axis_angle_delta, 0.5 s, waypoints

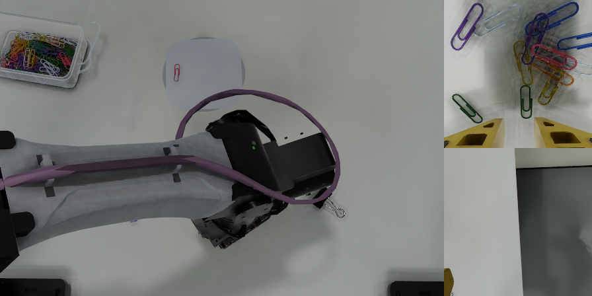R 277 -358 314, 46 -1 -89, 1 -100 1, 94. L 114 -6 25, -1 2 -100, 56 -83 -2, 20. Camera -3 -3 695, 31 2 -95, 1 -100 -1

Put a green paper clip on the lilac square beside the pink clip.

right position: 0.0 0.0 0.0
left position: 0.0 -0.6 -1.5; rotation: -0.75 -0.37 0.55 0.7; gripper: 2.0
